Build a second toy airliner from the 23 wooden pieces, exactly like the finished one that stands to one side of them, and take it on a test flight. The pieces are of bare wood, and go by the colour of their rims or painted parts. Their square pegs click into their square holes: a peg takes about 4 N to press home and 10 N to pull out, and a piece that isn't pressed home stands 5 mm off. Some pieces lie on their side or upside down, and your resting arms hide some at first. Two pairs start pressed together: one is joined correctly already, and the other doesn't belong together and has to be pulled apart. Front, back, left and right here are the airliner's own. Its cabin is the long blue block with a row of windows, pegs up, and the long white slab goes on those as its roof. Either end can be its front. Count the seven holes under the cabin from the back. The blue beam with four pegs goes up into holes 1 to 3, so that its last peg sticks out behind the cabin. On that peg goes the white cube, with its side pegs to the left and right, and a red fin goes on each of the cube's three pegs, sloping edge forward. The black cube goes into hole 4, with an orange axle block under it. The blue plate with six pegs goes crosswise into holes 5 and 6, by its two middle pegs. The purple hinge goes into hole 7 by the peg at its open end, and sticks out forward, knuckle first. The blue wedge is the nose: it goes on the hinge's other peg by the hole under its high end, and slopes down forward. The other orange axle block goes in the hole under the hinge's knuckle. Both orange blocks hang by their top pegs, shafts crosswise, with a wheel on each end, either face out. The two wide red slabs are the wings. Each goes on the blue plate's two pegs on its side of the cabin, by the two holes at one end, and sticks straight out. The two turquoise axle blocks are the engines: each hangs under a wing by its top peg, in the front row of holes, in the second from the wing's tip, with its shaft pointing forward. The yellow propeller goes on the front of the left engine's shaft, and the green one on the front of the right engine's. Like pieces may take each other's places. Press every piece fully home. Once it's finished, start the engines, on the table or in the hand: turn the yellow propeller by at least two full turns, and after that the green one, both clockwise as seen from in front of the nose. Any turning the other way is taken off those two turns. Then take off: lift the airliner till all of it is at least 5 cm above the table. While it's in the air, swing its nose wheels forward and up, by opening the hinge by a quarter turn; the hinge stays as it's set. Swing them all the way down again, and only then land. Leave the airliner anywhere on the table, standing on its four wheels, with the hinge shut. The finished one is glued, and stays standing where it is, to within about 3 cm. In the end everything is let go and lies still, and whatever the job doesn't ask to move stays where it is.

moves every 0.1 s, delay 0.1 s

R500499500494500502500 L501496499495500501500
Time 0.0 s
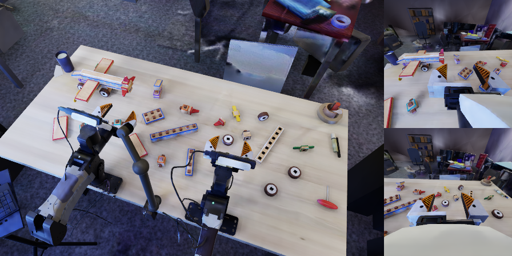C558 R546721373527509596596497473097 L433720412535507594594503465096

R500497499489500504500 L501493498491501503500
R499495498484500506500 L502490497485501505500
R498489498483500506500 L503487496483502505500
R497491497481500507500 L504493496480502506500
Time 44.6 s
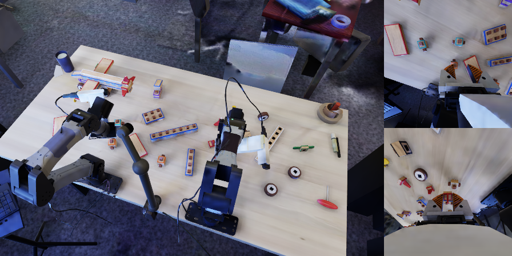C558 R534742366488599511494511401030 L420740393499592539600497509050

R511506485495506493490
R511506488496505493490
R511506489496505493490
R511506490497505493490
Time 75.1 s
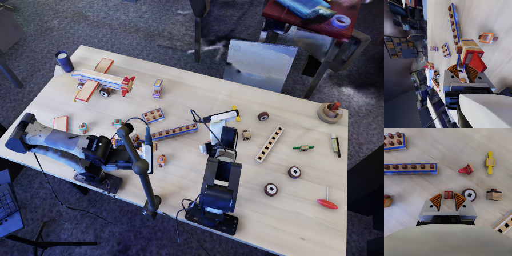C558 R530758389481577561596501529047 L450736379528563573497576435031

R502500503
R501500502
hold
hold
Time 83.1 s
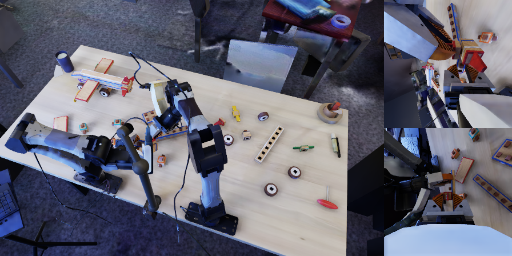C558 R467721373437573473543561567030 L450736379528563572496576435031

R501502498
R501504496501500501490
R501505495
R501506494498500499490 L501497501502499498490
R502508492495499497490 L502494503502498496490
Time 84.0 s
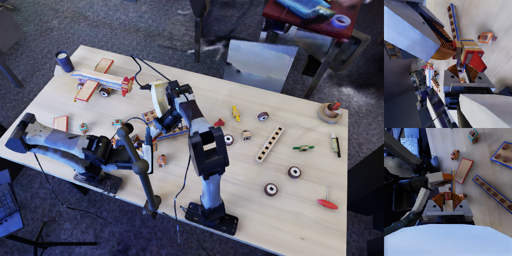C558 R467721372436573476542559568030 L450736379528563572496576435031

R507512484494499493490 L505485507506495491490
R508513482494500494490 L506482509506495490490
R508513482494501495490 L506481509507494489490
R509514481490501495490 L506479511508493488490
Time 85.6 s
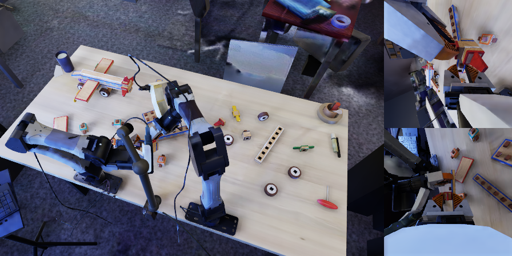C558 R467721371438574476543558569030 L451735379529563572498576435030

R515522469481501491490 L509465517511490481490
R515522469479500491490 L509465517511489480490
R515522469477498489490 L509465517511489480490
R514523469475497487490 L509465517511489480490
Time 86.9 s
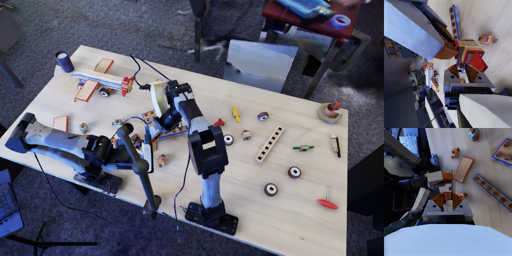C558 R467721372438574474543560568030 L451735379529563573500576435030

R500503498
R500503498
R500503498498500499522 L500501500
R500503498498500499522 L499503499499500501490
R507495501499500499519 L503498501
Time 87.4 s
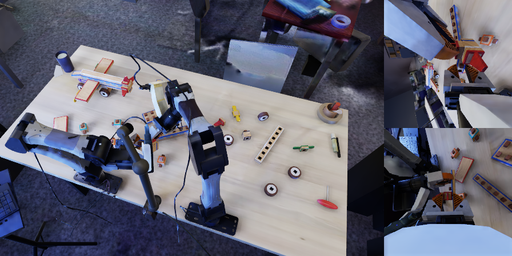C558 R467720372438574474543560567041 L451735379529562573501576435030

R514487506 L505497501498502504490
R521477510505500503500 L505497501499503504490
R527472509508499506500 L504501498499504505490
R532471510513501508500 L499508496499505507490
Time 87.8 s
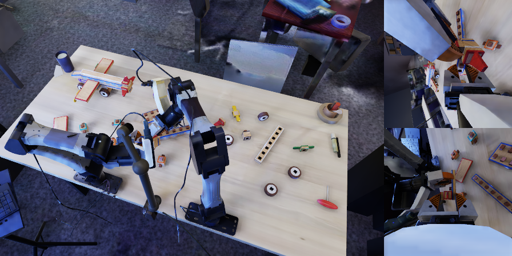C558 R470717373437573476543559568051 L453731381530560574507576436030

R533465512519502510500 L497510495498505509490
R521466511519501509500 L497511494497505509490
R521473509517503506500 L496512494497505509490
R524483510513507503500 L496511494497505508490
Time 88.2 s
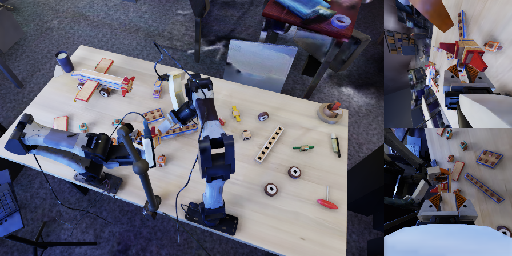C558 R481709376432572488544553573051 L454730381530559575508577437030

R530493513508513499500 L496511494497504507490
R534498517505518496500 L496510495497503506490
R532505519501520493507 L497508496498502504490
R532511521499521490507 L498506498499501503490
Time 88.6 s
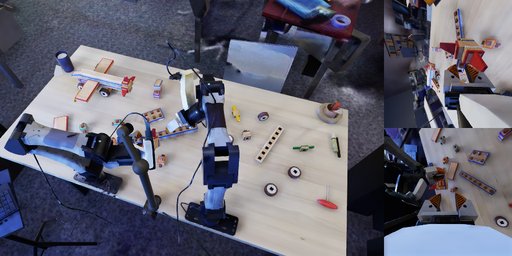C558 R490707377432573498553551568052 L453732380529562573502576435030

R532515523496523489500 L499504499
R532516525496524488500 L499503500
R532516526496524487500 L499502500
R532517527495524487500 L499501501
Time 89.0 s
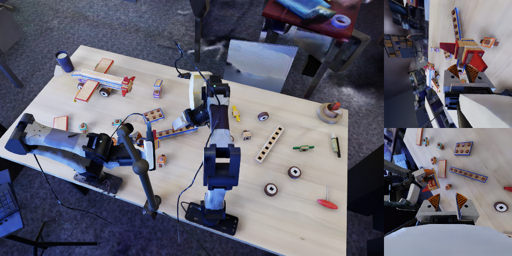C558 R497712380440580505571550550057 L453733380529563572500575434030

R533518529495525487500
R534520530494526487500
R534523532494526487500
R535523533494526487500
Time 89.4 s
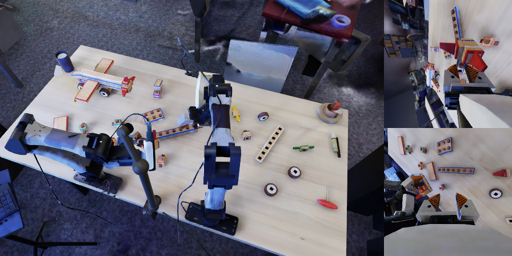C558 R505717384451587509585545528057 L452733380528563572500576434030

R535522534495527487500
R536520535496527487500
R536518537497527487500
R537516539498527487500
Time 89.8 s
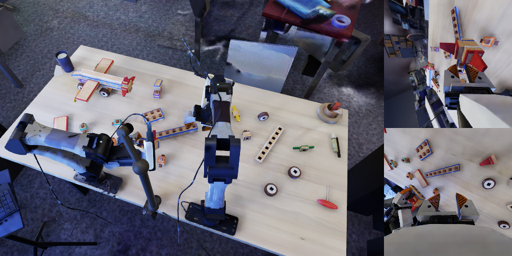C558 R512724388463592508593537501057 L452733380528563572500576434030

R537514541500527486500
R537514541501527486500
R538515541501528485500
R539516541501528485500
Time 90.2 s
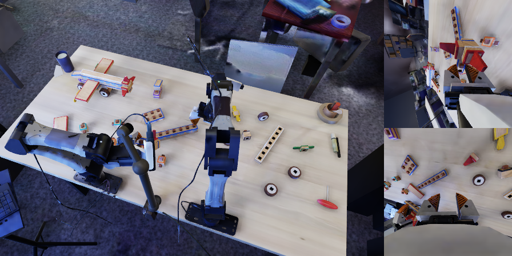C558 R519730395475596508594526476057 L452733380528563572500576434030

R539517542502528485500
R540518541502528485500
R540518541503528484500
R540519541504527484500
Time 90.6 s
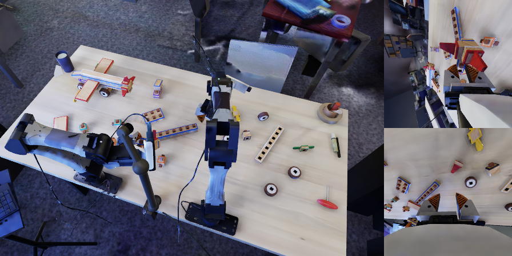C558 R526737402488599507587514453057 L452733380528563572500576434030

R538519539504525484500
R535517536505522486500
R532514533506518487500
R527508527506513489500
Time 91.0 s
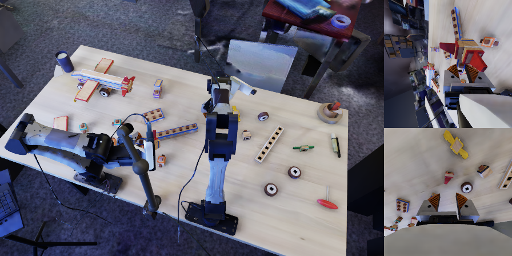C558 R532744408499600505576504435057 L452733380528563572500576434030

R524506525506510491500
R522506524506508492500
R521507523506506492500
R521508521506506492500
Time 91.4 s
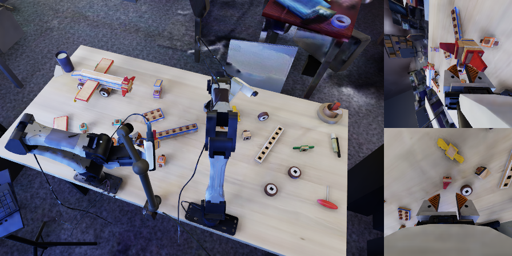C558 R534747410504600505570501429057 L452733380528563572500576434030

R520508520506505492500
R520509519505505493500
R520511517504505493500
R519511515503504493500
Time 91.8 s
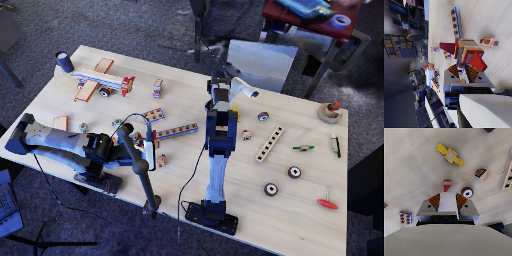C558 R535749412506600507568501427057 L452733380528563572500576434030

R518508514503503493500
R517505514504502494500
R516504513504502494500
R516504513504502494500
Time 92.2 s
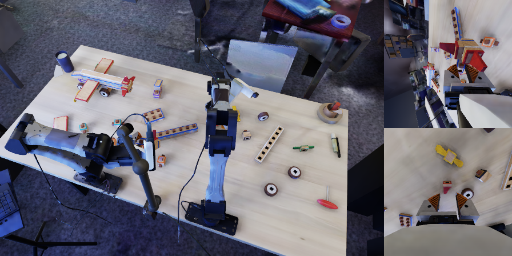C558 R536750413507600507567500426057 L452733380528563573500576435030

R516504512503502494500
R514503510502502495500
R510502507502501497500
R505497507502500498500
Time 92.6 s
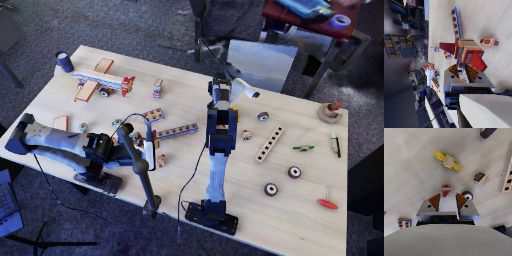C558 R539752414511599507566498425057 L452733380528563573500576435030

R502494506
R500495504
R499497501
R498499499
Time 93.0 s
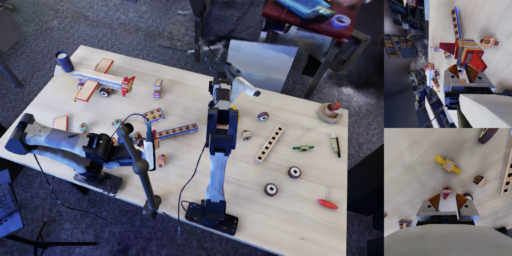C558 R540752416512599509566499425057 L452733380528563573500576435030

R498499499
R498499499
R498499499
R498499499
R498499499
R498499499
hold
R499504502501500501500
R500508504502501501500
R500510505
R500513504
R500516502
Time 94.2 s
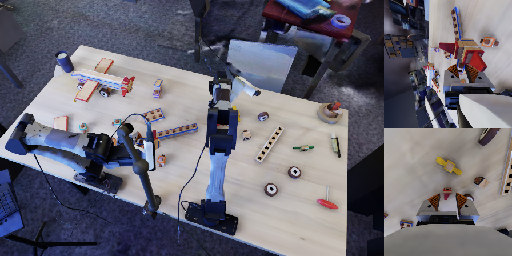C558 R540751418513599511566500425057 L452733380528563573500576435030

R500519500
R500522498
R500524497
R500521497
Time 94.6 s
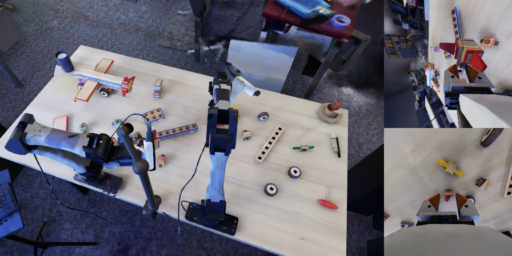C558 R541753419513598513566501425057 L452733380528563573500576435030

R500517497
R500514496
R500513496
R500513495
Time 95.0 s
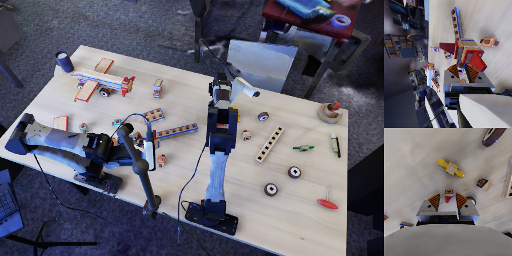C558 R541755419513598513566501425057 L452733380528563573500576435030

R500511496
R500508497
R500503499
hold
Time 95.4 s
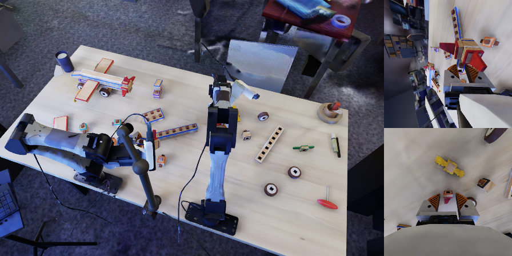C558 R541758418512599510565500424057 L452733380528563573500576435030

hold
hold
R500499500501500501460
R500499500501500501460
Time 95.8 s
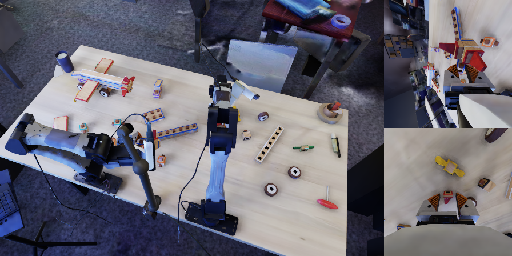C558 R541758418512599511565501424048 L452733380528563573500576435030

R500499500501500500461
R500498500501500500470
R500498500501500500470
R500498500501500500470
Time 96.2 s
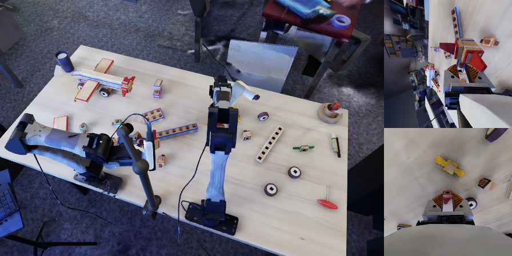C558 R541758418511599511565501424030 L452733380528563573500576435030

hold
hold
hold
hold
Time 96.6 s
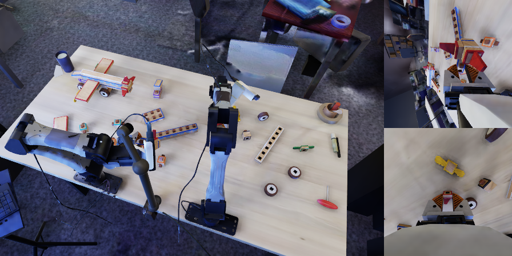C558 R541758418511599511565501424030 L452733380528563573500576435030

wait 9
R500492500 L503495502496497498490
R500486500501500501490 L506489505493493496490
R502479498 L513489508489489493490
R504472496501500502490 L521490508485488489490
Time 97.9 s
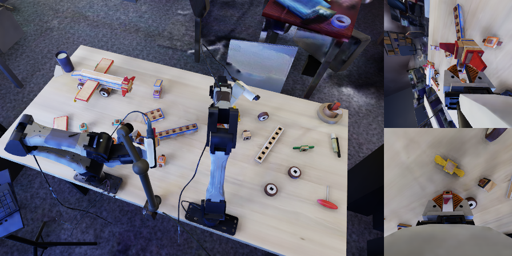C558 R540758417510599511565501424030 L452732382525564573504575434031

R508467494502499503490 L527496509482489486490
R511465493502498503490 L532499509481489483490
R514463488503497504490 L540498511482491480490
R515463485503496505490 L546496512483493477490
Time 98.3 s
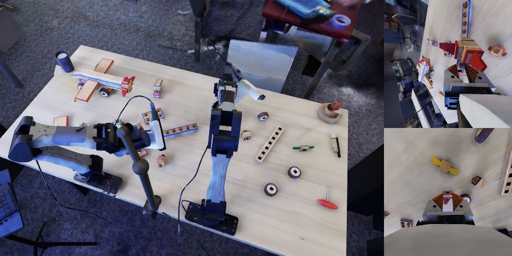C558 R544751414507599511564504423030 L456732387518572568521564426031

R515462479503494507490 L548494514485495476490
R514464474503493508490 L548491514486496476490
R508474477501493507490 L543488510490499479490
R503478473502491508490 L542486510491500480490
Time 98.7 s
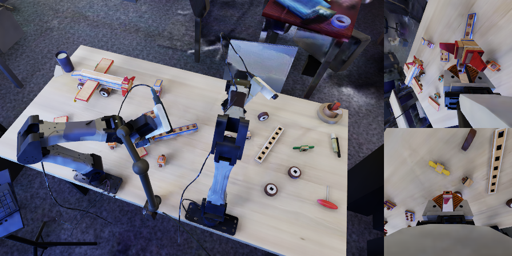C558 R551739409501599516564512424030 L464734393522577560537550422031

R500478471503488510490 L540486512492500480490
R500478470504488510490 L538486514493500480490
R500472469508487510490 L540484516494500479490
R495471468511484511490 L543482518494501478490
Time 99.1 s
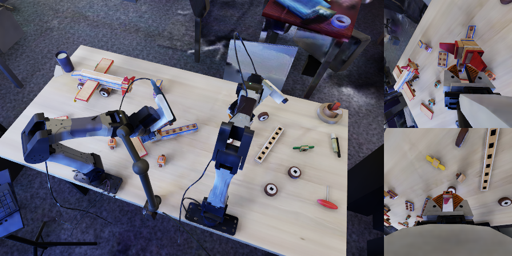C558 R554732400492598520568520429030 L470734398528578556545541421031

R490477474509485510490 L540481516495502480490
R485478478511483510490 L543478519496502478490
R480479480514481511490 L545476520497503477490
R474480479516479512490 L548473525497503475490
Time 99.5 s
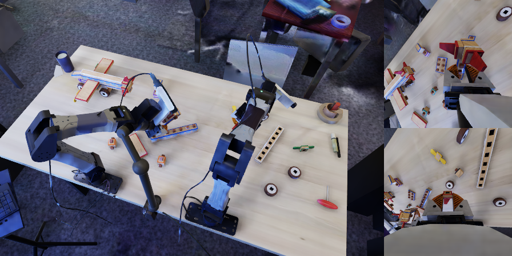C558 R554724390482594529573533440030 L476733403536577553552531420031

R473477481518479512490 L549471527498504474490
R468477489520478512490 L550468528499505473490
R464478493521478512490 L550466528500507472490
R462479496521479513490 L550463528501508472490
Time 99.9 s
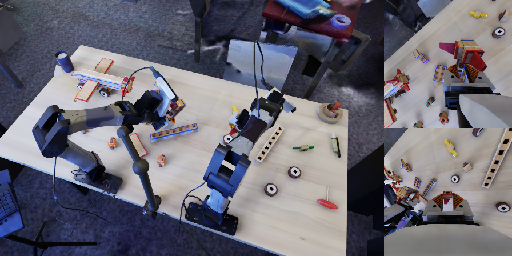C558 R549719383467586539577548458030 L484732411546572551557520420031

R461478498521480514490 L550461528502509472490
R460476502521481515490 L551458528503511472490
R458475503521481517490 L551455528504512471490
R456473505520482519490 L550453526505514470490
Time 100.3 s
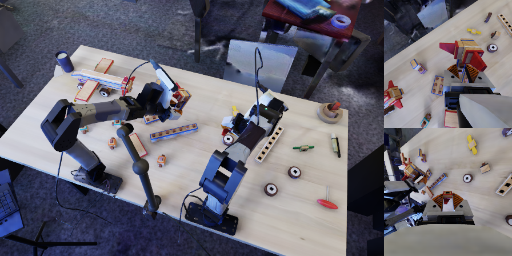C558 R539715382451574546576562481030 L493729420559564549557509419031

R455471507519483521490 L549451524507515470490
R453469509517485524490 L549449521508518469490
R452467511515485526490 L549446519510520469490
R452467513510486528490 L547444514512522469490
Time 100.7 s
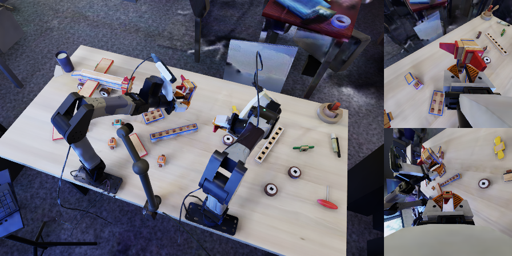C558 R529708383434557549567574503031 L502725428574550544552499415031

R454467516506487530490 L545443508513524469490
R458465520501489531490 L542444500515526470490
R461461524499491530490 L539445494516527471490
R471461530497494525490 L534448485517528473490
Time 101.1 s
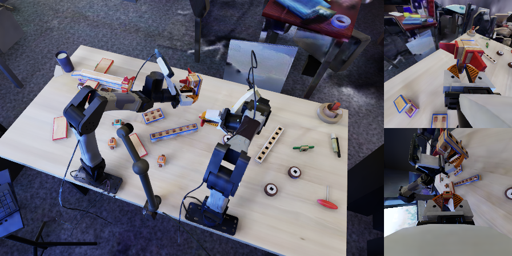C558 R516703387417538540547588513031 L512720433589531534538494408031

R479464533495496521490 L530451479518528475490
R488473526496498515490 L525455472518529476490
R493482516497499512490 L521460468519529477490
R495489507497500509490 L516466463518528480490
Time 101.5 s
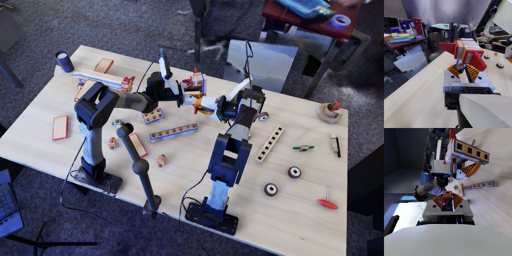C558 R511695394411527536534593512031 L520715429598511517517498402031

R495490506498500508490 L512470462518526482490
R495491506499499507490 L509472463516524484490
R495491505500499506490 L506475466515520487490
R496493505500499505490 L504479469512516490490
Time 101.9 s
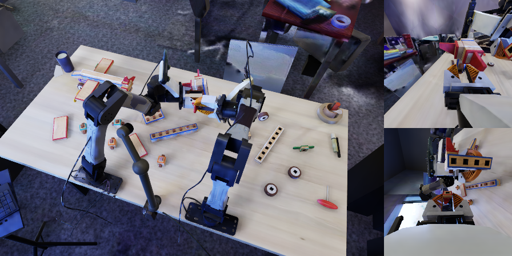C558 R510694395410525536530595510031 L523712423600498500500506400031

R498495503500499503490 L503482472511514492490
R499497502 L502487474509512493490
L501492476507511494490
L501496477506511495490
